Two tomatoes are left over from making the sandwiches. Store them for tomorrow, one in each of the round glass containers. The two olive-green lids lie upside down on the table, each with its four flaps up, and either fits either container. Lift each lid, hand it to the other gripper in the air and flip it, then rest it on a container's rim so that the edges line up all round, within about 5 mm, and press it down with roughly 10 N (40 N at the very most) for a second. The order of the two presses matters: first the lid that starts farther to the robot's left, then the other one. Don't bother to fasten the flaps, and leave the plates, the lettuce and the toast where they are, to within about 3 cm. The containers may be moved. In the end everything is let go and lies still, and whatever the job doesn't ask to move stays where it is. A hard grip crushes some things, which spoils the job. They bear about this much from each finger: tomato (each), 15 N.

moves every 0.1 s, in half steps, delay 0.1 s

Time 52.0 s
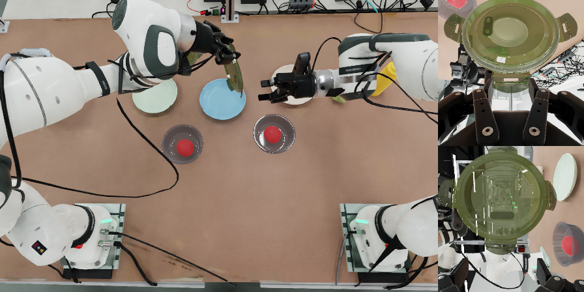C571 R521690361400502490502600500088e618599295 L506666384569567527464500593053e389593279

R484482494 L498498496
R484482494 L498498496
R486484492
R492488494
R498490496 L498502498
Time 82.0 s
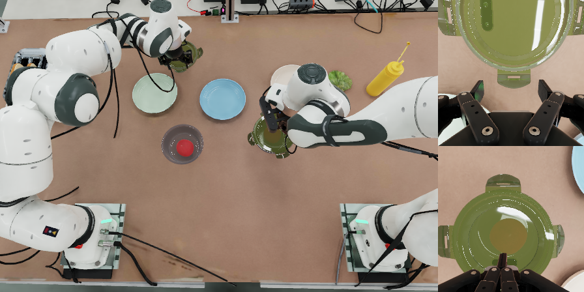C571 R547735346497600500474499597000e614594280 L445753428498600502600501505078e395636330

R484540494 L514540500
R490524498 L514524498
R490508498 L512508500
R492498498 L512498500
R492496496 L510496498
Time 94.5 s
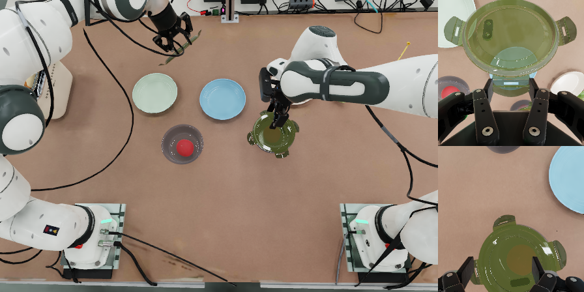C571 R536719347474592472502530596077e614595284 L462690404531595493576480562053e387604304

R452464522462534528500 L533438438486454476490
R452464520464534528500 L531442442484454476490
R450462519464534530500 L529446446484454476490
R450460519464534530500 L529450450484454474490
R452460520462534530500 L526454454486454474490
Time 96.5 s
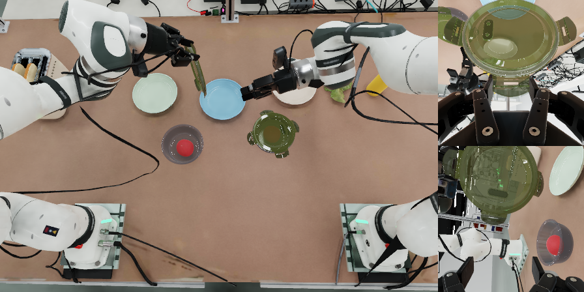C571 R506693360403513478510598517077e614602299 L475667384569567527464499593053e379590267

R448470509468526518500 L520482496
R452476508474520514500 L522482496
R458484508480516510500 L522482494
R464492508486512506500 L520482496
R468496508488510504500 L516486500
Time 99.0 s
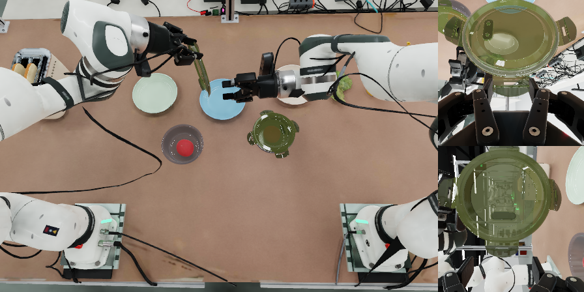C571 R491688361400501491501600500077e609604299 L478665384571565527464500593053e380590267

R480496496
R464494494500498500500
R458494492
R456498494498498498500
R460502496
R466502500
R476504502
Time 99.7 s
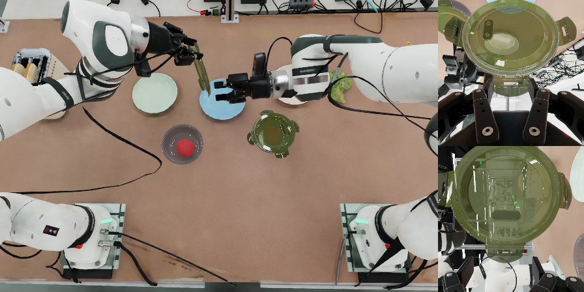C571 R485687359401501490501600499077e607605299 L478665384571565527464500593053e380590267

R480504502
R480504502
R478502502
R476502500
R478502500
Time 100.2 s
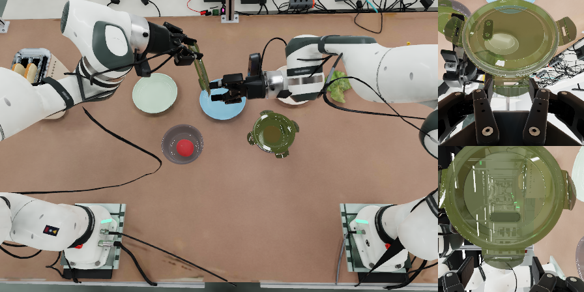C571 R481687359401501490501600499077e606606300 L478665384571565527464500593053e380590267

R484502500
R490502502
R496502504
R498502504
hold
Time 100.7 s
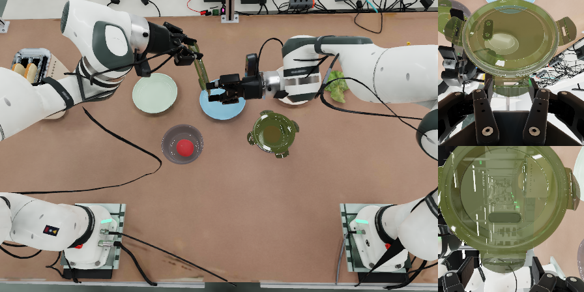C571 R479688359401501490502600499077e605606300 L478665384571565527464500593053e380590267

hold
R498500502500500500460
R498500500500500500460
R500500500500500500460
R502500502500500500460
R502500502500500500460
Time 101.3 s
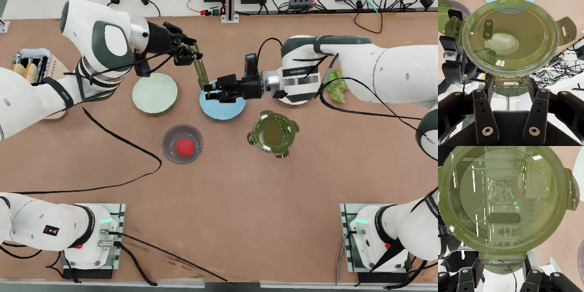C571 R478688359401502490502600499054e605607301 L478665384571565527465500594053e380590267

R502500502500500500460
R502500502500500500460
hold
hold
hold
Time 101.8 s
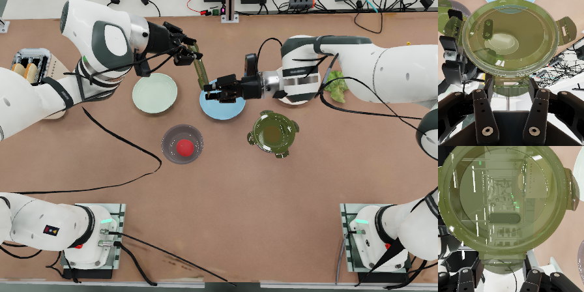C571 R478688359401502490502600499054e605607301 L478665384571565527465500593053e380590267

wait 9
L500500500500500500525
L500500500500500500525
L500500500500500500525
L500500500500500500518
R496498490 L500502500500500500505
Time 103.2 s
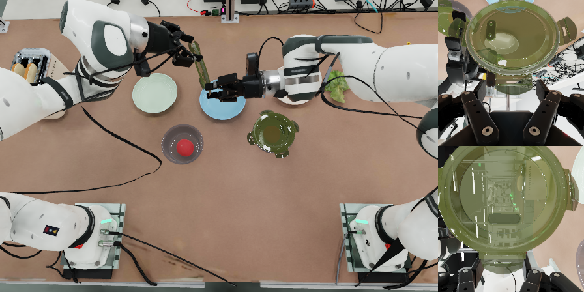C571 R480688361400502491502600499054e605607301 L478665384571565527465500593075e380590267

R492496484 L500504500
R490496484 L500504500
R492496486 L500504500
R494496490 L500504500
R498496494 L500504500
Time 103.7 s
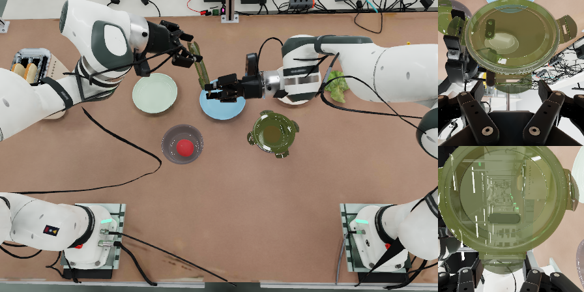C571 R479688360400502491502600499054e605607301 L478665384571565527465500594078e379589266

hold
hold
L492478498
L482452496
L466430488500502502500
L450414483500504506500
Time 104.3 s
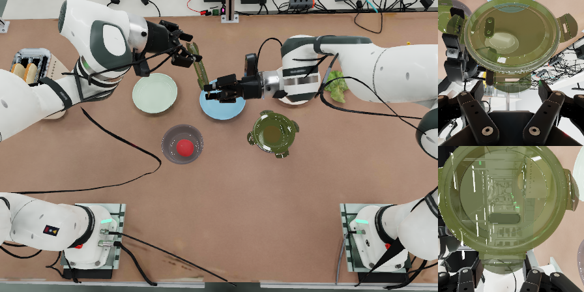C571 R479688359401502490502600499054e605607301 L477663383571565527464500593078e379589265

L448424483500504508500
L432454479500506514500
L420486475500510518500
L410512473498510522500
R500502496506498498490 L400526471498512526500
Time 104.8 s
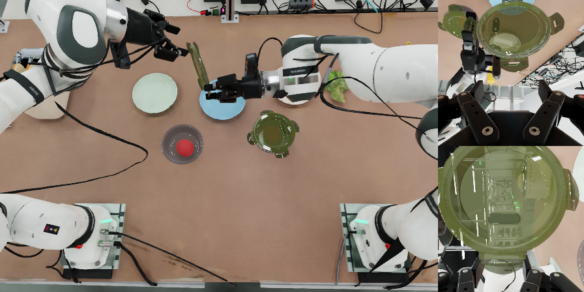C571 R479688359401502490502600499054e605607301 L468652379569568524468499595078e376589256

R500506494512496498490 L396532467500512528500
R498506494516494498490 L396532465500514528500
R496510492524492498490 L396532463502514528500
R494514492528490496490 L394532463502516528500
R492516490532490496490 L394530465502516528500
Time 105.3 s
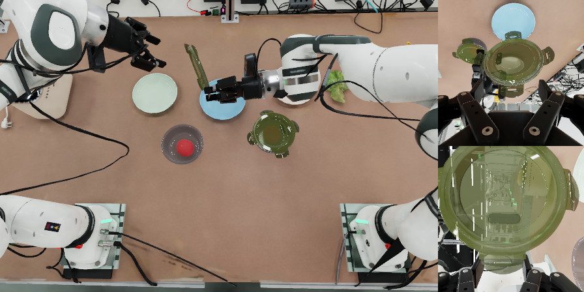C571 R479689357401505486503600508054e605607301 L450658373559579516476498597078e373590250

R490520492534488496490 L396532463502518528500
R488524492536488496490 L396536463502518528500
R486526494536488494490 L398538463502518528500
R484530496538490494490 L402544463502518528500
R484532496538490494490 L404548461502518530500
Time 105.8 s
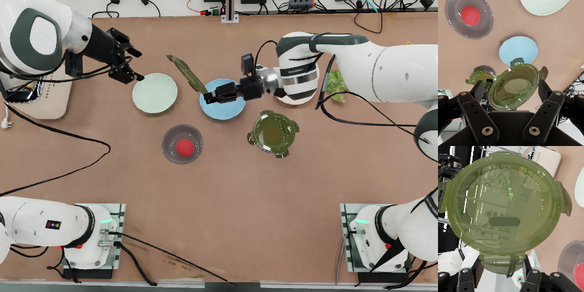C571 R478691354403510479504596527054e604607300 L436664367549586511485496599078e372590245

R484532496538490494490 L408550459504518530500
R484532496536488494490 L412556459502518530460
R486532498536488494490 L416560457502520530460
R486532498536488494490 L420564457502520530460
R486532498538490496490 L426570457502520530460
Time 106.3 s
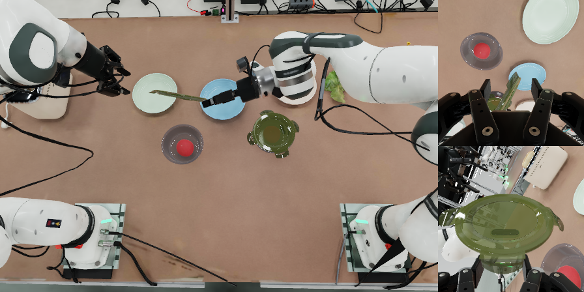C571 R477694351405519474504587548054e602607300 L422675359536593505496496600053e372591241

R484532498538488496490 L432574457502518530460
R484534496536488494490 L438574459504518532465
R484534496536488494490 L446578463506518532480
R484536498536488494490 L452580466506518530495
R484536498536488496490 L454580468506518530500
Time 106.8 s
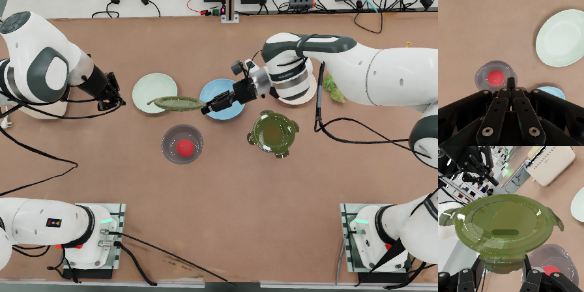C571 R476699348409528471501574567054e601607299 L414690351521598500506499600000e373592238

R484542496540488496490 L456582470506520528500
R484546496542488494490 L458584472506520528500
R486544496536488494490 L464568480506518524500
R484548494540486494490 L468558486506516522500
R484554492544484494490 L472548492506514520500
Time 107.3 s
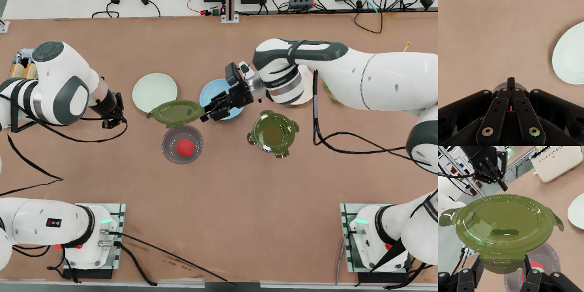C571 R475704346412538470497557582054e599607297 L410705342508600498515501599000e375592237

R484566490550482495490 L476532502506510514500
R482574488552482495490 L480518510506508510500
R482582486552482493490 L484508516506504508500
R482582486550482493490 L486502518504504508500
R486566490536486494490 L486500518504504508500
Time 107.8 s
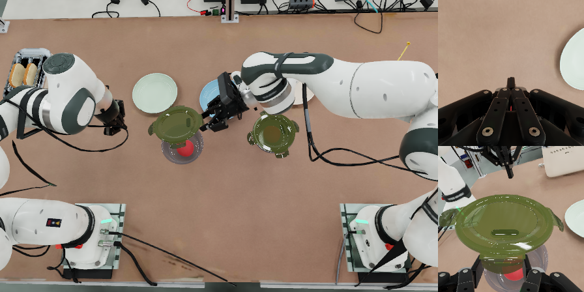C571 R473715342417550474488529595054e595609296 L408710340503600498518501598000e376592237

R488558494530488496490 L486500518504504506500
R488550498526490496490 L490500516504504504500
R490546502524492498490 L496500512
R488542502520494498490 L500500506
R488538500518496498490 L502500504
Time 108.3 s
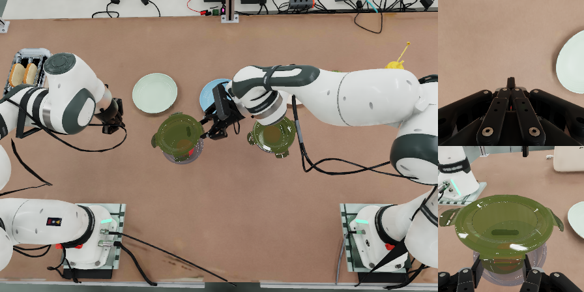C571 R472724339421557477481512597054e591611295 L406710342500600501519499598000e377592237

R488528502512498500490
R488526502510500500490
R488524504510500500490
R488526504512500500490
R486528502512500500490
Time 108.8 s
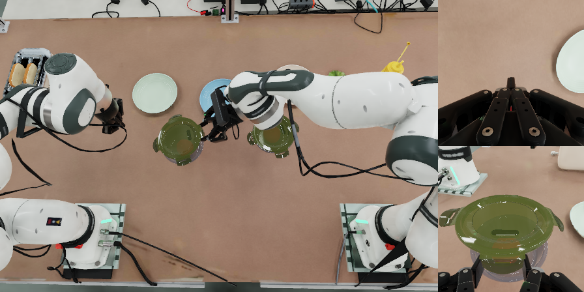C571 R472728339423560479478505597054e590612295 L406710342500600500520500598000e377592237

R486524502508500502490
R486518502
R488514506
R488510508
R490508508
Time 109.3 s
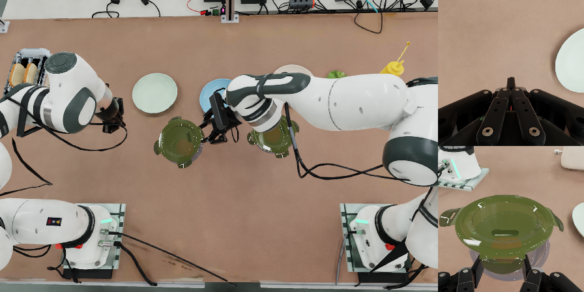C571 R471730338424561480476501597054e588613296 L406710342500600501520499598000e377592238

R490508506
R494506504
R498504504
R500500504
R502496504
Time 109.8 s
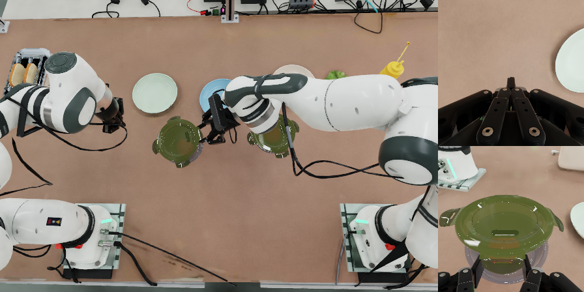C571 R470732339423561482477501597054e587614296 L406710342500600501520499598000e377592238

R502496502
R502496498
R502498496
R502498496
R502498496
R502498496
R502498498
R502498498
R502498498
R502498498
R502498498
R504498498
R504498498
R502498498
R502498498
R502498498
R504504498
R504510498
R504514498
R504518498500500498490
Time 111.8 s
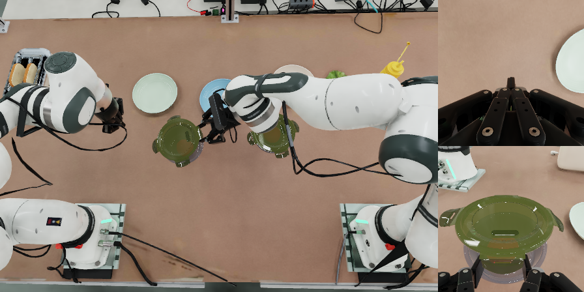C571 R470732339422560482477501597054e588614297 L406710342500600500520500598000e377592238

R502522500
R500524502
R498528504
R498532504502500498490
R498534506
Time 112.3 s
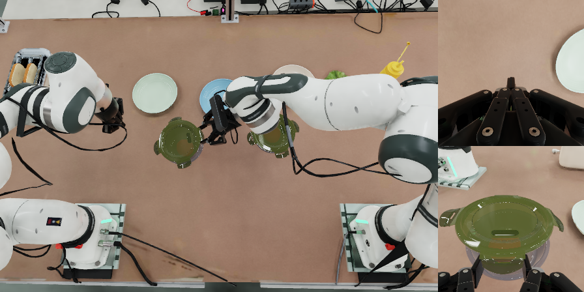C571 R471733338423561481477501597054e588614297 L406710342500600500520500598000e377592238

R498534508502502494490
R496534508502502490490
R496532510504502490490
R496534508506502478490
R498536506508500468490
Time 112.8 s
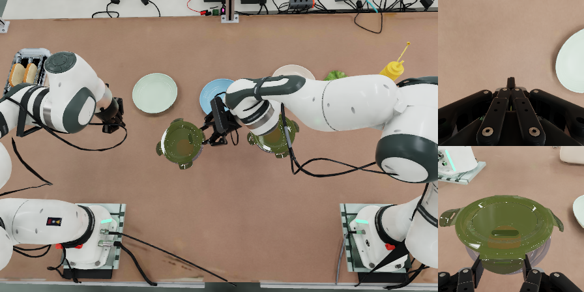C571 R472736338424563482477500597054e586615297 L406710342500600500520500598000e377592238

R498536506508502458490
R494532508510502452490
R492528508510502462490
R494526508512504460490
R498528510512502456490
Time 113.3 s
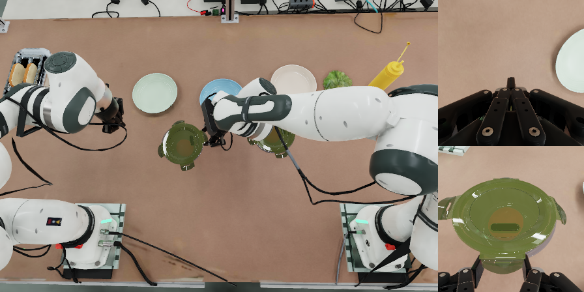C571 R474740338442580485476501597054e582615292 L406710342500600500520500598000e377592238

R502528516512504452490
R500528514512502452490
R496530514510502462490
R494532516510502472490
R494536518508502482490
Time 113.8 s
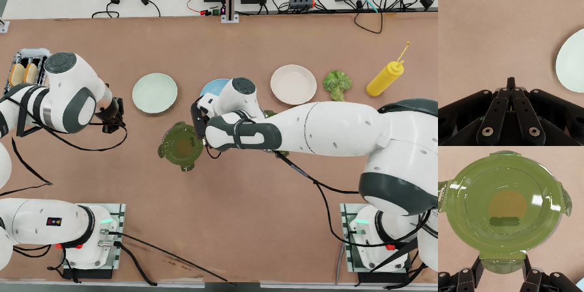C571 R476742338464593490477502597054e577616284 L406710342500600500520500598000e377592238

R494538518506502488490
R494532516504502490490
R494524516504502492490
R492518514504502494490
R490514512504500494490
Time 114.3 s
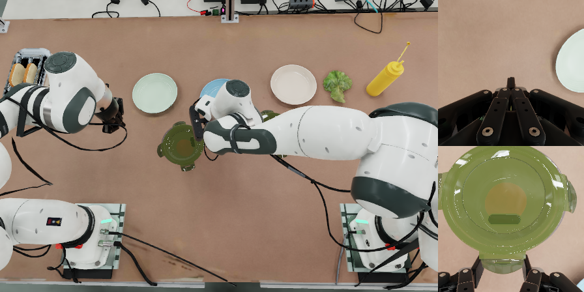C571 R477745339468594491477501597054e575619283 L406710342500600500520500598000e377592238

R490514512504500494490
R490514512504500494490
R492514510
R492512506
R496508502
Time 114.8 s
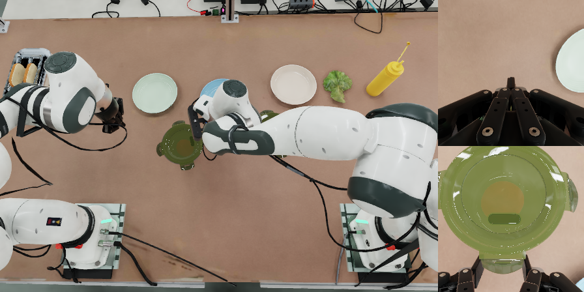C571 R476746340470595493477500597054e574620284 L406710342500600500520500598000e377592238

R498502500
hold
R504496498
R504496498
R504496498
R504496498
R504496498
R504496498
R504496498
R504496498
R504496498
R504496498
R504496498
R504496498
R502496498
R502498498
R502498498498500500520
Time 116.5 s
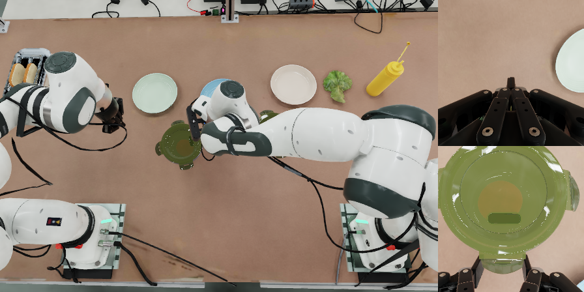C571 R475747340471595493477500597054e573621283 L406710342500600500520500598000e377592238

R502498498498500500520
R502498498500500500520
R502500500500500500513
hold
hold
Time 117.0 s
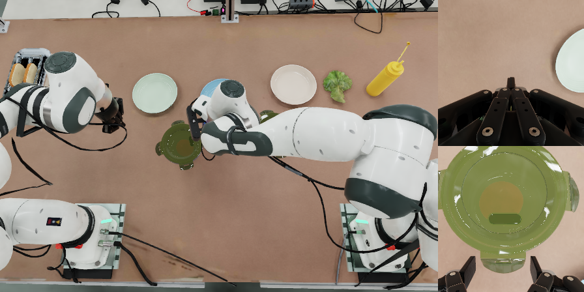C571 R475747340471595493477500597073e573621283 L406710342500600500520500598000e377592238

hold
hold
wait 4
R500476500
R504450502
R510422500500502502515
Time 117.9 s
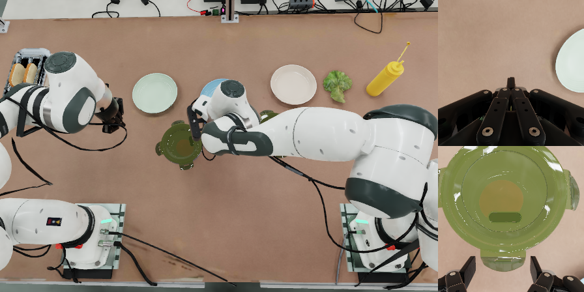C571 R476746340471595493477500597073e574620283 L406710342500600500520500598000e377592238

R520404498498502500515
R546406492498500500514 L514508496
R568414489 L530514494
R576432485 L540520494
R586440479 L554530495
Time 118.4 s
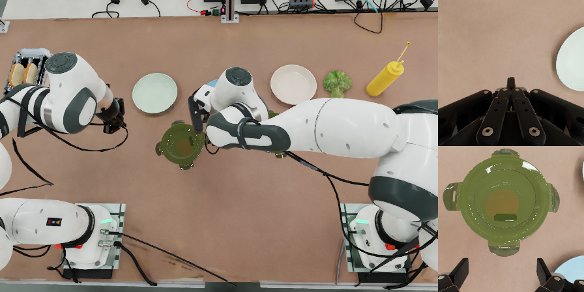C571 R480731341470595494477499597088e581611281 L408710342501600500520500598000e377592238

R588444477 L566540497
R590442477 L576548499
R566456481 L560542503
R566454481 L564542503
R568452481 L570542505
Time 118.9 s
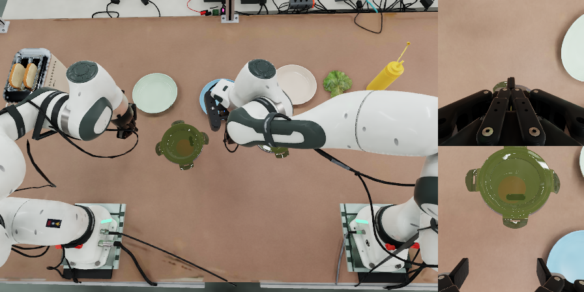C571 R493721339470595493477500597088e594601278 L417715339500600501521499598000e378592241

R578446481 L582544507
R560456485 L570536507
R564450483 L576538507
R568448481 L578538507
R576442481 L586542505
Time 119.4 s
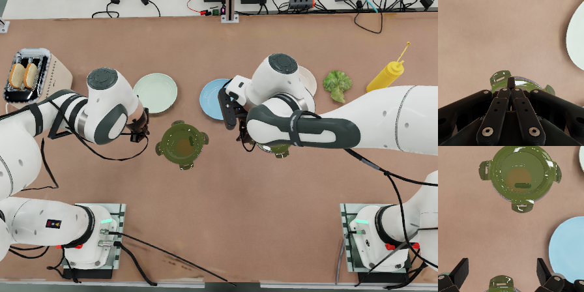C571 R505713337471595494477499597088e606595275 L427720337499600501520499598000e380590247

R558454485 L570536505
R562450485 L574538505
R566446485 L576540507
R574444485 L582544509
R574442485 L590550507
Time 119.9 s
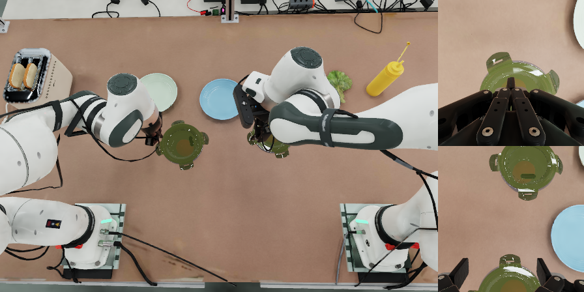C571 R518705335472596494476499597088e620591271 L439725336500600501519499598000e383590257

R568444485 L588552507
R556452485 L584552507
R536466488 L564540511
R526476492 L550540513
R518482494 L540540514
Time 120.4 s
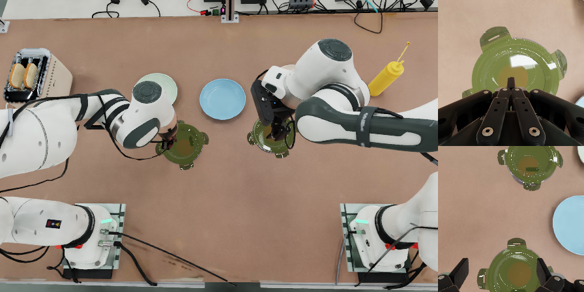C571 R527698333471595494476499597088e632590267 L449731334499600500519500598000e385590268

R516484498 L534540512
R512486498 L532534510
R508486500 L530532510
R504488500 L526530510
R502488500 L524530512
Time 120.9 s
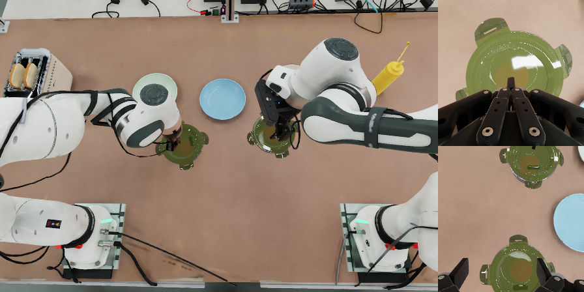C571 R529696332471596493476500597088e634590266 L451735334499600500519500598000e386592275

R502490500 L522530512
R502490500 L522532512
R502490500 L522528512
R500492500 L522522512
R500494500 L522516512
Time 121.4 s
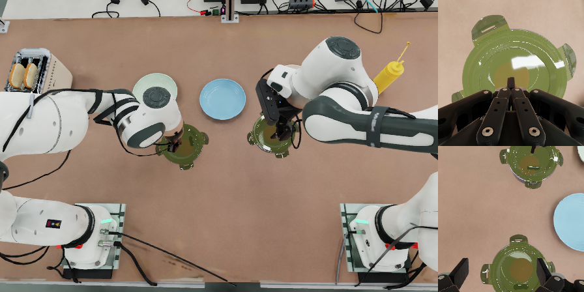C571 R530696332471595493477500597088e635590266 L451738334499600500519500598000e386592279

L520514512
L520512512
R496502500 L518512512
R496502498 L516512508
R496502498 L512510506
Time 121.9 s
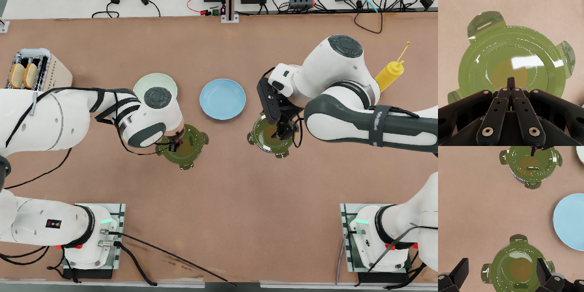C571 R530695332470595493477500597088e636590266 L453739335499600501520499598000e386593281

R496502498 L508506504
R496502500 L504502502
R496502500
L498496498
L496494498
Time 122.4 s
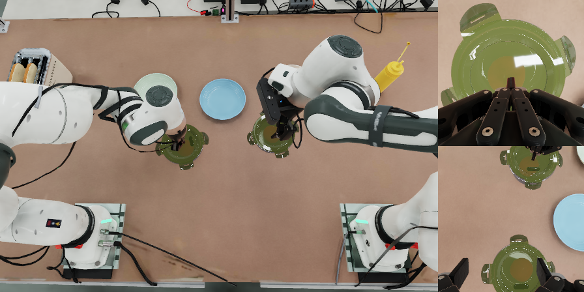C571 R530695332470595493477500597088e636590266 L454741336501600499520500598000e386594284

L496494496
L496496496
L496496498
L494496498
L494496500
L494496500
L494496500
L494498498
L494500496
